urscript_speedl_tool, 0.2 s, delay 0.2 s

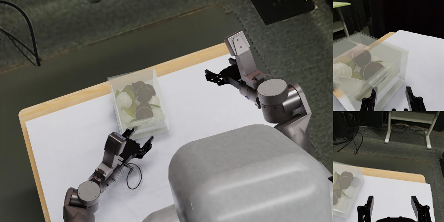R 150 948 605, -38 59 71, 87 -2 49, 70. L -75 1135 479, 55 26 79, 82 0 -57, 54. Camera 1208, 0 90 44, 100 0 0

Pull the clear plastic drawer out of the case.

speedl(in_tool([0.000, 0.000, 0.000, 0.00, 0.00, 0.00]), a=5) # right
rq_move(0) # right
speedl(in_tool([0.015, -0.033, 0.006, -0.07, 0.00, 0.03]), a=5) # left
rq_move(214) # left
